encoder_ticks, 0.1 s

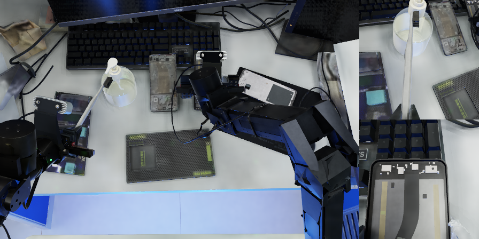R joints 32 118 66 12 25 19, 472 -96 36, 78 -1 -62, 0 -100 1, 74. L joints -13 51 31 -15 9 -4, 286 207 148, 71 -34 -62, -30 -94 17, 7. Camera -2 -4 866, 39 -2 -92, -1 -100 1
2412,3389,2798,2188,2335,2266,74,1899,2624,2396,1875,2150,2007,7

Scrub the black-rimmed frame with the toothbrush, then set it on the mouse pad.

2416,3365,2783,2201,2339,2255,33,1892,2555,2373,1833,2147,2018,0
